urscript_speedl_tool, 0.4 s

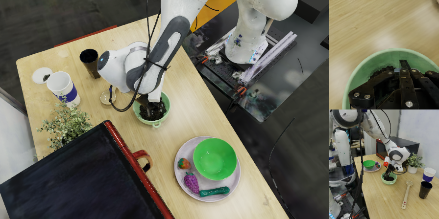R -12 899 450, 54 84 -8, -16 1 -99, 0. Camera 940, -1 89 45, 100 1 0

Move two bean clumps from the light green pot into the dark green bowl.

speedl(in_tool([-0.013, 0.000, 0.030, 0.00, 0.00, -0.01]), a=5)
rq_move(255)
